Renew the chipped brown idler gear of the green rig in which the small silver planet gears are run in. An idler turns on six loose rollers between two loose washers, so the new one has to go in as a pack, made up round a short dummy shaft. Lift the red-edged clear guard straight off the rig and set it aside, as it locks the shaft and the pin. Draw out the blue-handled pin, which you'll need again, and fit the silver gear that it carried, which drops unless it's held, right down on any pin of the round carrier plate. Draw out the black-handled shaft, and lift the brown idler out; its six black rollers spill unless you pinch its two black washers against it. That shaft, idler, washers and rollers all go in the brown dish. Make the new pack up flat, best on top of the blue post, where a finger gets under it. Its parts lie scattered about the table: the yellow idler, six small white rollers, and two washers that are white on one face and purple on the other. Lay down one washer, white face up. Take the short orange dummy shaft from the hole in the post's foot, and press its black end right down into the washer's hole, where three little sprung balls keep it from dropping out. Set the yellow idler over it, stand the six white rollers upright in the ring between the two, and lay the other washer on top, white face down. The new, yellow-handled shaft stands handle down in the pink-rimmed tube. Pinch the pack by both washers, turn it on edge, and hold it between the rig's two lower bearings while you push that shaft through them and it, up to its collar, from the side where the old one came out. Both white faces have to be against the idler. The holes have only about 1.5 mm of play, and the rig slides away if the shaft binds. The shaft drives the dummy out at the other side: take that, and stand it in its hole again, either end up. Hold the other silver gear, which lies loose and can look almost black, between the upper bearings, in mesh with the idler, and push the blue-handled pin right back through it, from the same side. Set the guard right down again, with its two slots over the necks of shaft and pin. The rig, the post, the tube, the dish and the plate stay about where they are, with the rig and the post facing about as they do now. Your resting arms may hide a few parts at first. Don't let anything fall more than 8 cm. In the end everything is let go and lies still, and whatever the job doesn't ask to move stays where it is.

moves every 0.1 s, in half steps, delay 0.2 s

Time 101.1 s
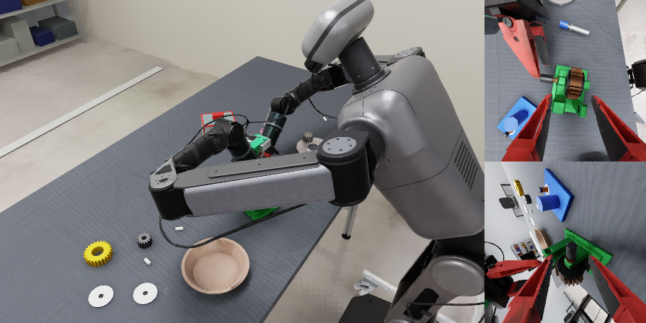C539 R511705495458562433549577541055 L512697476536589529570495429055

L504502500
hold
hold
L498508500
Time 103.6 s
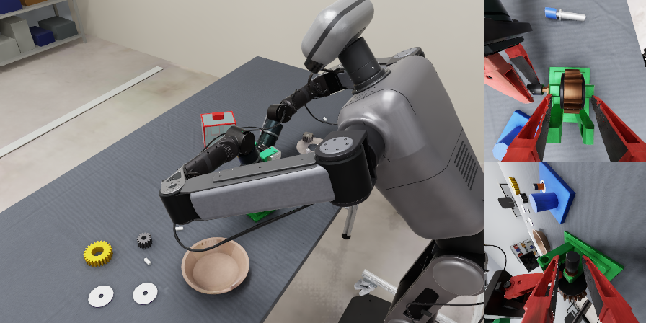C539 R508710491459562433549577541034 L516706477533591527563500423055

R497506492 L502504502
R499506494500500500465 L502504502498498500460
R500504496500500500465 L500502502498498500460
R500502496498502500480 L502502502500500500460
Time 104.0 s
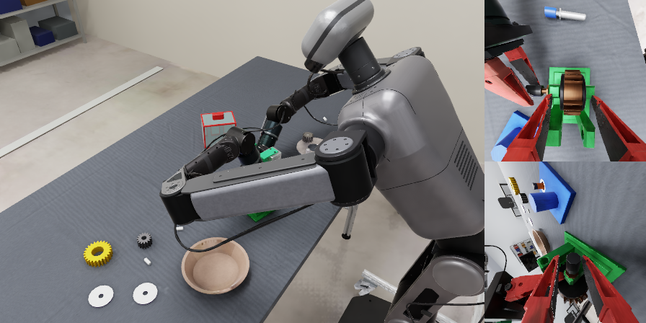C539 R507711490459562433549577541027 L516707477533591527563500423048

R499502494498500502481 L502502502500500500467
R499502494498500502481 L502502500500500498467
R499502494 L500502500500500498467
R499502494 L500502500
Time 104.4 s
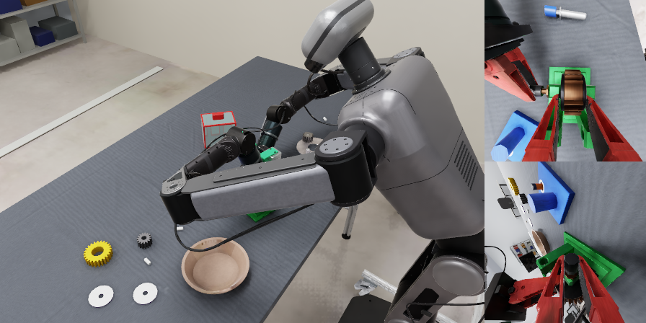C539 R507711490459562433550577541019 L516707477533591526563500423034

R500502496
R500500496
R499502494
R500498496 L500498500
R500496496 L500494500
R500496496 L500494500
L500494500
L500494500
L500494500
L500494500
L500494500
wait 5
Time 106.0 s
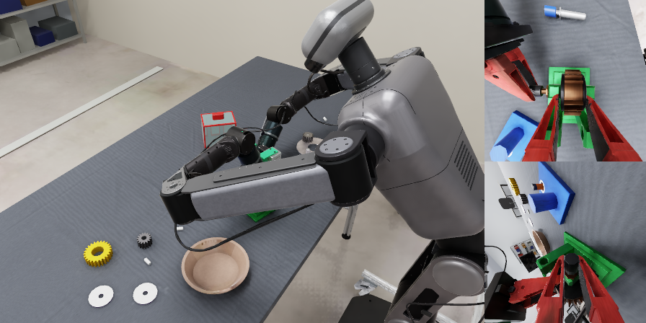C539 R507711490459562433550577541019 L516707477533591526564499423034

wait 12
R493500509
R486500518
R480502522
R473500531
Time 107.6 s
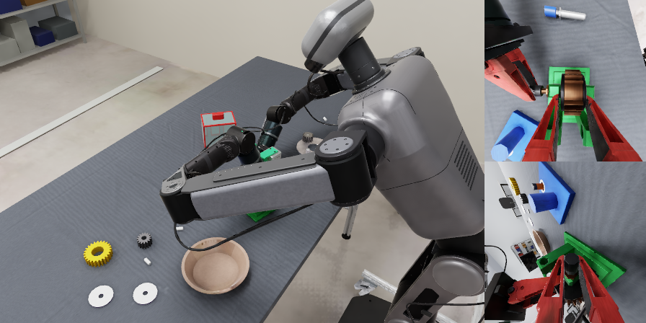C539 R507711490459561432550577540019 L516707477533591526563499423034

R468500540
R465500548504506502490
R460500555504508504490
R456498563506510503490
